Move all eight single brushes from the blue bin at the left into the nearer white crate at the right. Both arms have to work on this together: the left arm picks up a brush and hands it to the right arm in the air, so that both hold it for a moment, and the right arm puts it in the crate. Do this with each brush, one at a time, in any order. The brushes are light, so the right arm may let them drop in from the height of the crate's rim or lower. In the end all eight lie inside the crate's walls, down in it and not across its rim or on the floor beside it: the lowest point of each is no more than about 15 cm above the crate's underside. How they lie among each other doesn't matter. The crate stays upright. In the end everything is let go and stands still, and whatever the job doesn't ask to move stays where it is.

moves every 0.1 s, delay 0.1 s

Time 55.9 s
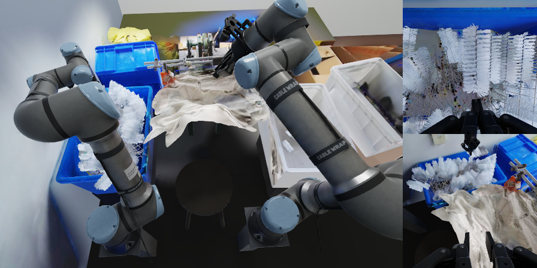C556 R515637405445582517528499596027 L368721447501600500493500600003

L640426526503510493497
L624434521502509494497
L596449513502507495497
L625434504501509494497
L597449500501507495497
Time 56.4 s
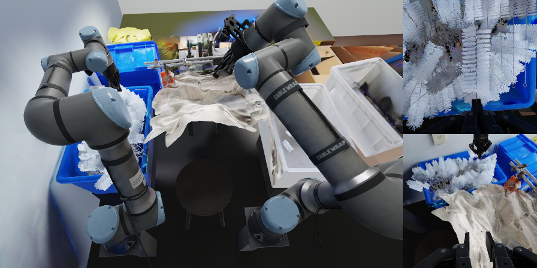C556 R515637405445582516528500596027 L401704452506600501502498600003

L648422487501510492497
L619437486501508494497
L591451487500506495497
L624433468500509493497
L597447472499507495497
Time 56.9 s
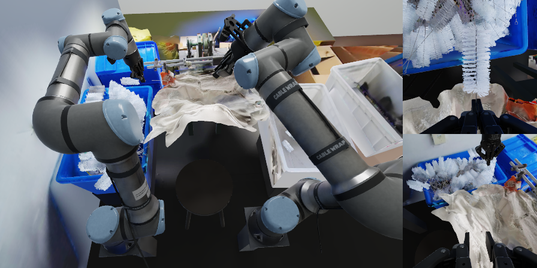C556 R515637405445582516528500596027 L436686448513599501510498599003

L639423446499511492497
L609438453499508494497
L581453462499506495497
L599441442498508494497
L612431423497510493497
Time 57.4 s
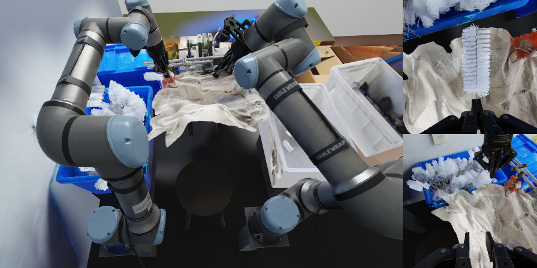C556 R515637405445582516528500596027 L468668435519598498518498598003

L596441432497508494497
L593440424497508494497
L571452436498507496497
L549466453498505497497
L530478469499503498497
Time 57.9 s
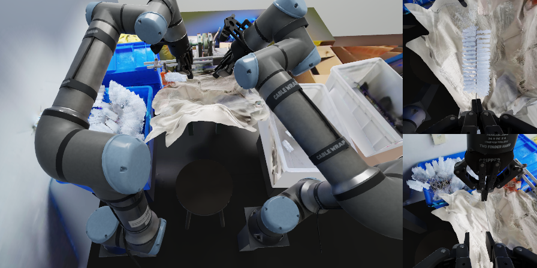C556 R515637405445582516528500596027 L495651414524597493527500596003

L516488483
L508493491
L504496496
L502497498
L501498499
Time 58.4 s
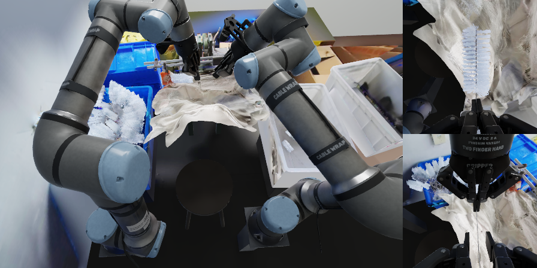C556 R515637405445582516528500596027 L499648410525596492528500596003

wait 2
L499493499
L497488499
L496484499
L495481500
L495483501
L495486501
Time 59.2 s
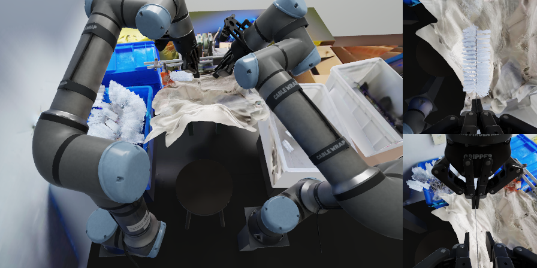C556 R515637405445582516528500596027 L498643409525596493528500596003

L496491502
L497495501
L498498501
hold
hold
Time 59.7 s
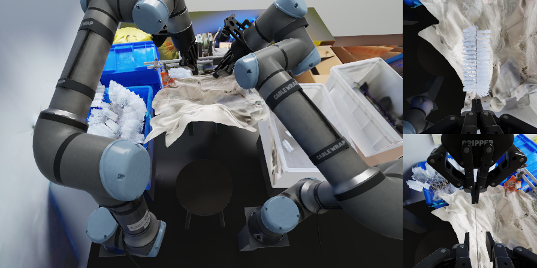C556 R515637405445582516528500596027 L497641409525596493528500596003

L500501502
L500502502
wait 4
R499501500500500500474
R499501500500500500474
R499501500500500500474
hold
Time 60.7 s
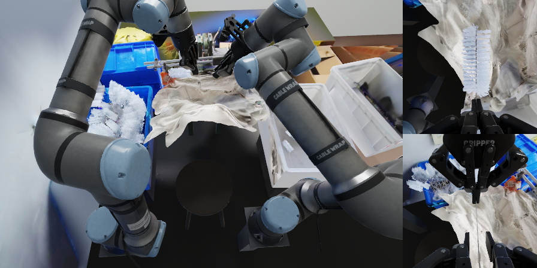C556 R515637405445582516528500596016 L497641410525596493528500596003

R499500500500500500485
hold
hold
L500499499500500500514
L500499499500500500512
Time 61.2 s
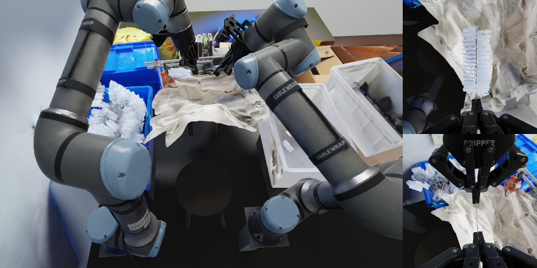C556 R515637405445582517528500596004 L497641410525596493528500596003

L498493500500500500512
L497488500500500500512
L496482501
L495479501
L496483501
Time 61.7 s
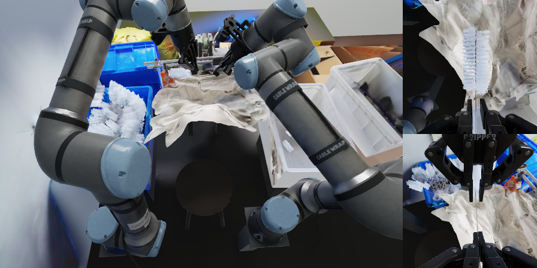C556 R515637405445582516528500596004 L496639410525596493528500596015

L497488501
L498492500
L499496500
L499498500
hold
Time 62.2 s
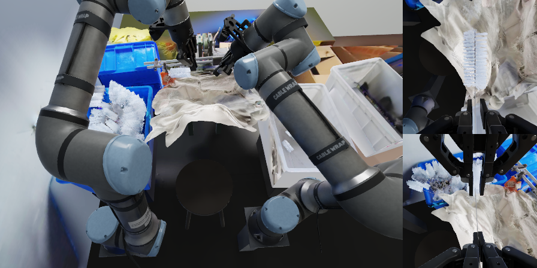C556 R515637405445582516528500596004 L496636410525596493528500596015

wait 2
R502503503
R507509513499502501497
R516519528499504502497
R528531546499506503497
R544545564499509504497
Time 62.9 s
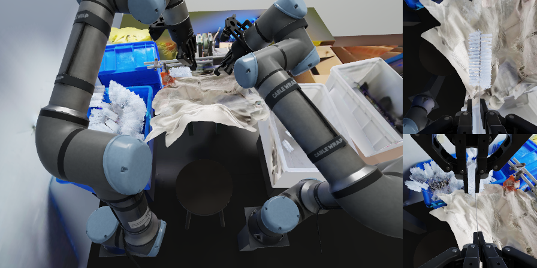C556 R517640409445581517530500595004 L495636410525596493528500596015

R563559578499511505497
R584572588499513507497
R572559569499511506497
R590568570500512507497
R611577567501514508497
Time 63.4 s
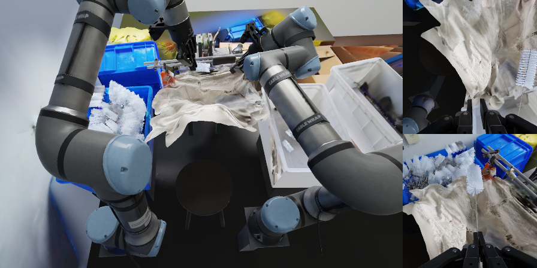C556 R537657431442578523541503591004 L495636410525596493528500596015

R593563552501511506497
R616574549502514508497
R588555532502510506497
R612568528504513507497
R587552518503510505497
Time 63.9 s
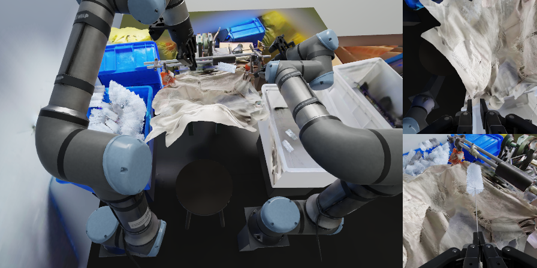C556 R568677445440574532552505585004 L495636410525596493528500596015

R613566513505513507497
R588551507504510505497
R613565498505513507497
R587550496504510505497
R609562485506513506497
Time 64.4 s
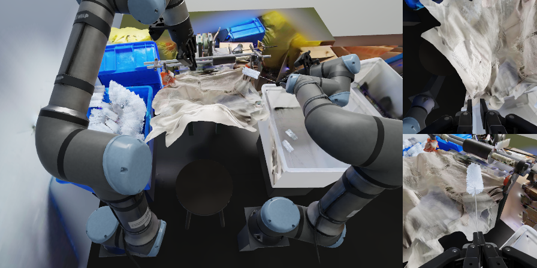C556 R599695448440568542561505579004 L495636410525596493528500596015

R624571471508515507497
R602558473507513505497
R609563461508514506497
R607563452509515505497
R583549459507512504497
